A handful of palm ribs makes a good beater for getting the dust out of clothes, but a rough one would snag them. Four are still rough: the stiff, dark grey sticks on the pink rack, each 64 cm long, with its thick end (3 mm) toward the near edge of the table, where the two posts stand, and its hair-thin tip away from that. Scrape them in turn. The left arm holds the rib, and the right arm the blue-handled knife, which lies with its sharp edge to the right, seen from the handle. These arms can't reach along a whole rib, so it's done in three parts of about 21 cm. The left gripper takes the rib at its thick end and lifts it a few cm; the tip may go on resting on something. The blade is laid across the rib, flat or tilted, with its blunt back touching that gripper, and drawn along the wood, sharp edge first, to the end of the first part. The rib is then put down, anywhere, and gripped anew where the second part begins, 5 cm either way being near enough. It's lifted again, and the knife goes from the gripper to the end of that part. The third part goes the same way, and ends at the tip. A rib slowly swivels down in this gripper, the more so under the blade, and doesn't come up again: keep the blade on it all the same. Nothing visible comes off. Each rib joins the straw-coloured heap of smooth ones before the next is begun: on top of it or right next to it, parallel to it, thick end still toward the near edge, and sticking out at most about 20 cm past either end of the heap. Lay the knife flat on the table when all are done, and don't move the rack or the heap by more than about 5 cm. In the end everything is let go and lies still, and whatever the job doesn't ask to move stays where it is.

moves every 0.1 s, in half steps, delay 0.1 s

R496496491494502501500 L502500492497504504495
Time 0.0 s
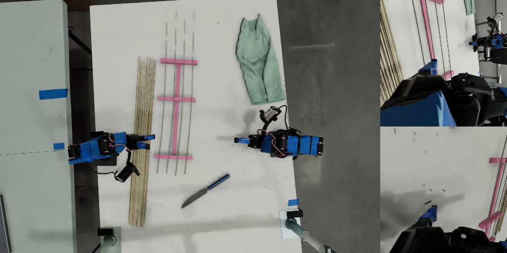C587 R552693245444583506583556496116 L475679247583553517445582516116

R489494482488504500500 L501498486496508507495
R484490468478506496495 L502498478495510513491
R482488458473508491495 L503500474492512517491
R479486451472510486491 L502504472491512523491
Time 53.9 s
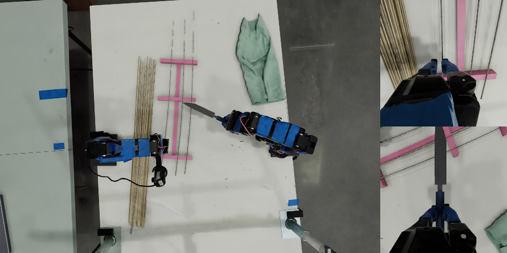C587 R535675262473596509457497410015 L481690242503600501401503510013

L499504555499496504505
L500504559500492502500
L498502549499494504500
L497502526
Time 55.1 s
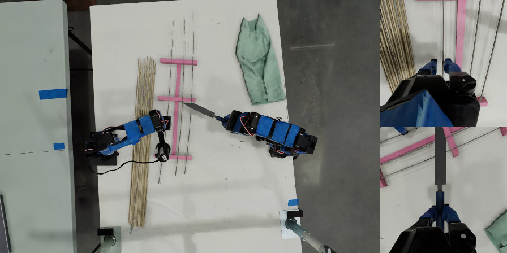C587 R535675262473596509457497410015 L483691260504600501400504507018

L496502509
L495504503
L496502499
L496502499
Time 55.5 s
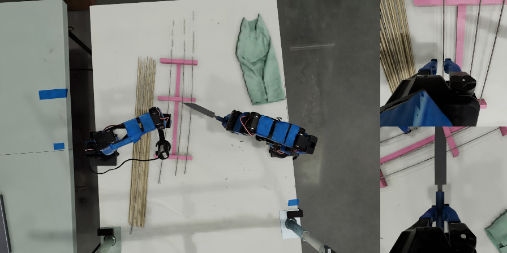C587 R535675262473596509457497410015 L483691261503600501400503506018

L496502499
hold
hold
hold
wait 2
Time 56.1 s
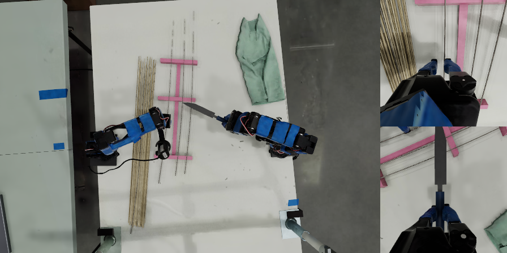C587 R535675262473596509457497410015 L482691261502600501400502506018

L508512500500502500500
L515522497500506498500
L511528496
L507528495500504500500
L505516495500502502495
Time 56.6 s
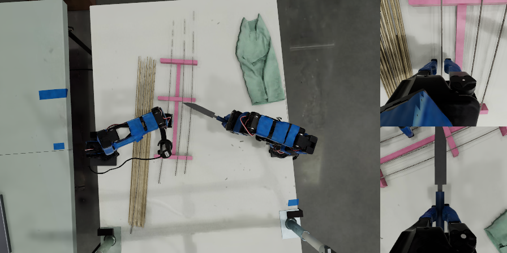C587 R535675262473596509457497410015 L484695262502600501400502506018

L507506495500502502495
L513500495500502500492
L515500495500502498494
L507502493500502500494
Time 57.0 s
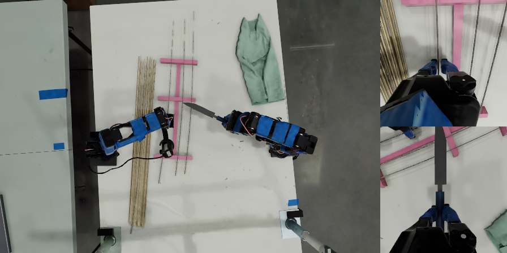C587 R535675262473596509457497410014 L485696262502600500400502507010

L503500495500502500495
L503498495500500500495
L503500496
L501500496
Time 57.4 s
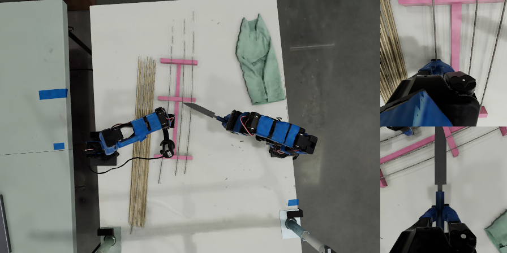C587 R535675262473596509457497410014 L486696262502600500400502508002

hold
L501500496500500500506
L504478493500502498500
L504456489501504494500
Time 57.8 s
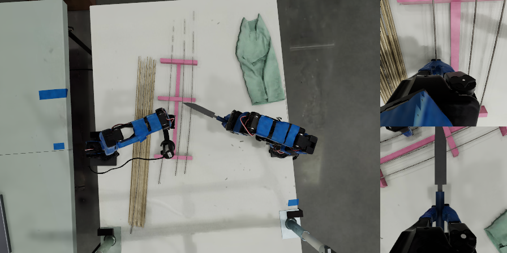C587 R535675262473596509457497410014 L486696261501600500400501508002

L513456466505508487500
L519464445506512479500
L515478444504514482500
R492500490500500502490 L516480442504514482500
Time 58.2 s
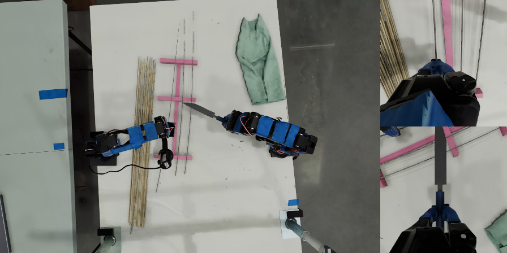C587 R535675262473596509457497410014 L487689253507600502401507514002

R482500480497498504490 L517480436502514480500
R477498475497498505490 L518480432500518480500
R472500466497498505490 L518478432498516479500
R468502457495496505490 L516478430496516479500
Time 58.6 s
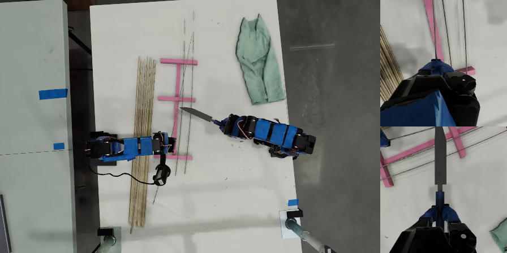C587 R532675258472596507460495409014 L490686241519598501404518523002

R470500459495496505490 L515480436496516481500
R465500452495496505490 L513484446497514485500
R461502443493496503490 L514482452495512483500
R470502455496496501490 L511486464497510485500
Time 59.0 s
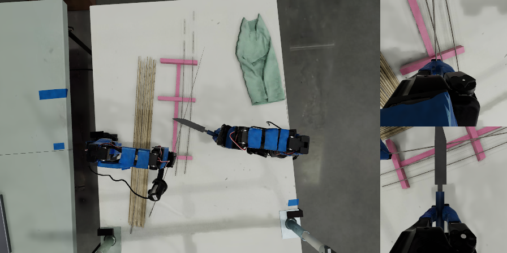C587 R525675249470595503463491408015 L493683229528596497409528532002

R470500457495496503490 L506496483497504493500
R465502450495496503490 L503504496
R469502453496494501490 L502506500500500500500
R477502463
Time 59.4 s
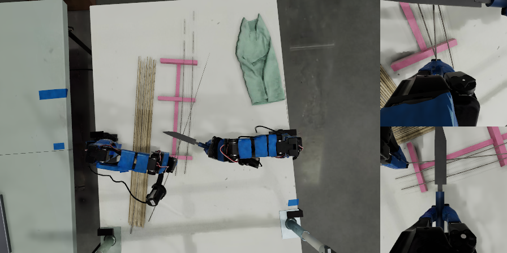C587 R519675239468595498466487407015 L494682226533594495412533534002

R478500467498498502490
R479500471497498504490
R486500481
R493504484
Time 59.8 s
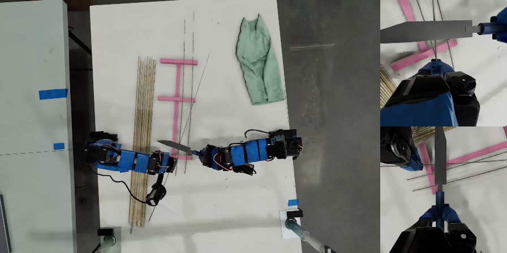C587 R514676233468595496469485406015 L494682226533594495412533534002

R497506483498502502490
R499508485
R498508487
R497504487497502504490
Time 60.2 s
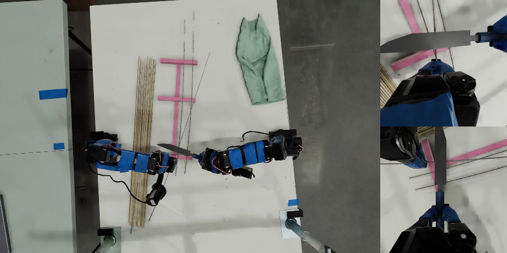C587 R514678230469595495468485406015 L494682226533594495412532534002

R497504485
R496500489
R499496496
R496494499
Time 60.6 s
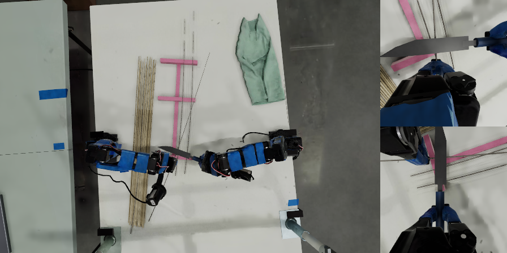C587 R515679228470595494468484407015 L494682226533594495412532534002

R496494499
R496494499
R496496499
R498496500
R498496500
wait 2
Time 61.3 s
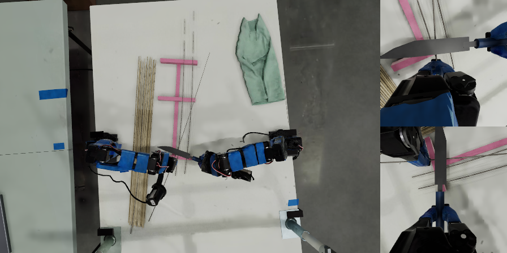C587 R514679228468595494468483407015 L494682226533594495412532534002

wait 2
R500514490498500500490
R500526480
R506522469496498497490
R507506467496500499490
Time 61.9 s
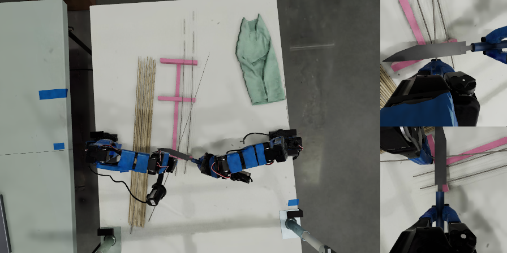C587 R514681224467594492467481408015 L494683226532595495411532534002

R507504475
R503504486498498500490
R508504512502498498490
R516502534505498497490
